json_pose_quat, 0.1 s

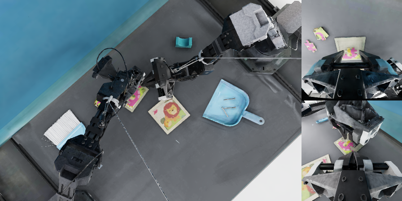R 189 -42 16, 43 73 -52, 86 -50 1, 0. L 205 14 19, 0 -2 -100, 20 -98 2, 58. Camera -37 123 1396, 12 -10 -99, -67 -74 0
{"right": {"position": [0.189, -0.042, 0.016], "rotation": [0.241, -0.756, -0.435, -0.425], "gripper": 0.000}, "left": {"position": [0.205, 0.014, 0.019], "rotation": [0.011, 0.995, 0.101, -0.002], "gripper": 0.058}}

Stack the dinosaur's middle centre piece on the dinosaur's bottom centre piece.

{"right": {"position": [0.188, -0.043, 0.014], "rotation": [0.238, -0.760, -0.437, -0.418]}, "left": {"position": [0.204, 0.016, 0.011], "rotation": [0.003, 0.995, 0.100, -0.005]}}
